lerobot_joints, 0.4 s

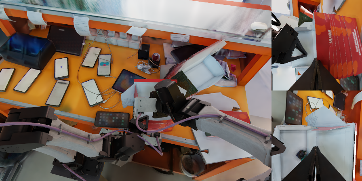R joints 56 95 69 -18 5 -60, 275 62 190, 48 54 -69, 73 18 65, 0. L joints -75 75 19 30 -55 64, 207 63 158, 92 -29 -26, -27 1 -96, 0. Camera -97 37 812, 54 12 -83, 22 -97 0
{"right_j1.pos": 55.6, "right_j2.pos": 94.9, "right_j3.pos": 68.7, "right_j4.pos": -17.5, "right_j5.pos": 5.2, "right_j6.pos": -59.6, "right_grip.pos": 0, "left_j1.pos": -75.1, "left_j2.pos": 75.4, "left_j3.pos": 19.0, "left_j4.pos": 30.2, "left_j5.pos": -54.7, "left_j6.pos": 64.0, "left_grip.pos": 0}

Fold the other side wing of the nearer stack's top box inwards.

{"right_j1.pos": 57.6, "right_j2.pos": 97.4, "right_j3.pos": 70.7, "right_j4.pos": -8.6, "right_j5.pos": 2.3, "right_j6.pos": -60.7, "right_grip.pos": 0, "left_j1.pos": -75.1, "left_j2.pos": 75.4, "left_j3.pos": 19.0, "left_j4.pos": 30.2, "left_j5.pos": -54.7, "left_j6.pos": 64.0, "left_grip.pos": 0}
